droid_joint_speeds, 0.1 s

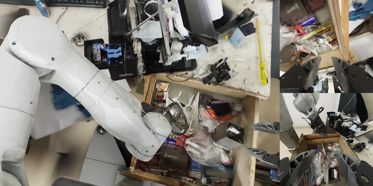R joints -92 17 44 -99 70 -41 57, 268 -307 134, 18 86 -47, 98 -21 1, 55. L joints 3 -79 34 -117 51 12 -70, 320 -60 17, 51 -14 -85, 38 92 7, 29. Camera 113 -19 786, 30 8 -95, 24 -97 0

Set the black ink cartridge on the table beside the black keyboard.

[0.00, 0.00, 0.00, 0.00, 0.00, 0.00, 0.00, 0.30, 0.44, -0.43, 0.02, 0.89, -0.10, -0.16, 0.22, 0.21]
